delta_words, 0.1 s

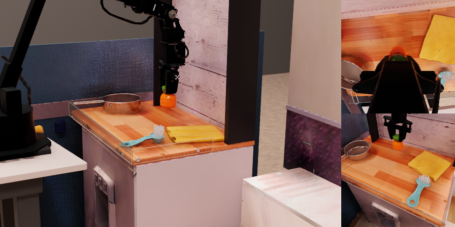R -4 280 1257, -1 100 0, 37 0 -93, 31. Camera 362, 0 26 96, 100 -1 0

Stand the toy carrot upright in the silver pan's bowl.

R up 6 tipaway 1 tipright 2 close 31
